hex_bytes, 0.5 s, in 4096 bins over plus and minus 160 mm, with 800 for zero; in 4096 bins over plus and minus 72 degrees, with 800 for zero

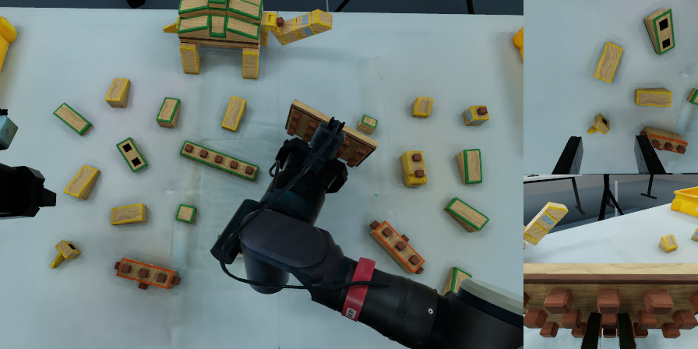R 114 550 220, 44 40 81, 87 3 -49, 13. L -342 477 101, 5 100 7, 100 -6 8, 48. Camera 623, 1 96 29, 100 -1 0

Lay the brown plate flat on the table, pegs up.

93B81673C7BC6D8BE8FFF800800800800800800000
